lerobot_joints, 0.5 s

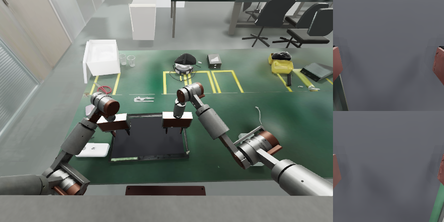R joints 145 -102 -121 -49 24 100 29, 496 -46 36, -1 8 -100, 6 -99 -8, 78. L joints -108 -93 122 -95 -11 109 -41, 480 259 34, 1 -8 -100, 9 -99 8, 77. Torso joints 27. Base. Camera 64 0 778, 62 0 -79, 0 -100 1
{"right_j1.pos": 145.3, "right_j2.pos": -101.6, "right_j3.pos": -121.2, "right_j4.pos": -48.7, "right_j5.pos": 24.0, "right_j6.pos": 99.5, "right_j7.pos": 29.0, "right_grip.pos": 93, "left_j1.pos": -108.4, "left_j2.pos": -93.4, "left_j3.pos": 121.9, "left_j4.pos": -95.1, "left_j5.pos": -11.2, "left_j6.pos": 109.2, "left_j7.pos": -40.5, "left_grip.pos": 91, "t1.pos": 27.0, "forward.pos": 0.0, "left.pos": 0.0, "turn_left.pos": 0.0}

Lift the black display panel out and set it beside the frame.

{"right_j1.pos": 145.8, "right_j2.pos": -101.0, "right_j3.pos": -123.7, "right_j4.pos": -48.0, "right_j5.pos": 26.6, "right_j6.pos": 98.5, "right_j7.pos": 29.9, "right_grip.pos": 91, "left_j1.pos": -108.3, "left_j2.pos": -92.9, "left_j3.pos": 122.7, "left_j4.pos": -94.7, "left_j5.pos": -11.8, "left_j6.pos": 108.2, "left_j7.pos": -41.2, "left_grip.pos": 90, "t1.pos": 27.0, "forward.pos": -0.1, "left.pos": 0.1, "turn_left.pos": 0.0}
